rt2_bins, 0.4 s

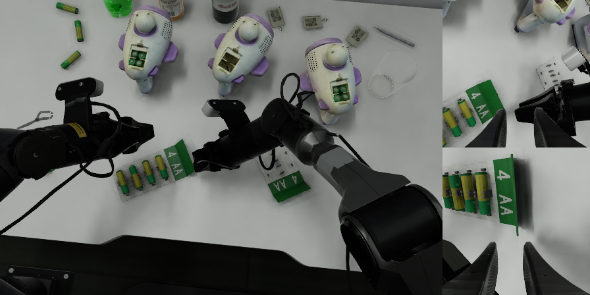R 275 23 59, -21 61 -77, 31 -70 -64, 19. L 285 125 196, 41 -47 -78, 5 -84 53, 21. Camera 101 -30 863, 25 3 -97, 12 -99 0

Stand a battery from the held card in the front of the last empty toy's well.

0 134 137 114 138 120 133 208 129 128 129 128 128 129 202
